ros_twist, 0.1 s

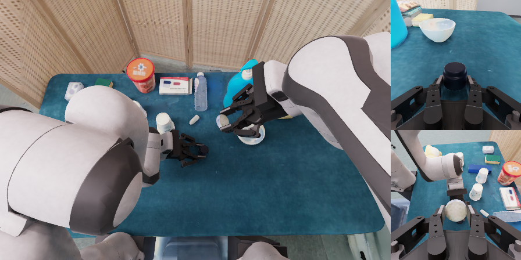R 378 -78 359, -4 66 -75, 100 2 -3, 37. L 384 -14 30, 12 -86 -50, -99 -16 2, 37. Camera 153 -11 849, 37 2 -93, 6 -100 0

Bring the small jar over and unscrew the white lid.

right_twist: {linear: {x: 0.000, y: 0.000, z: 0.000}, angular: {x: 0.00, y: 0.00, z: 0.00}}
right_gripper: {position: 0.027}
left_twist: {linear: {x: -0.003, y: 0.000, z: -0.002}, angular: {x: 0.00, y: 0.00, z: 0.00}}
left_gripper: {position: 0.027}
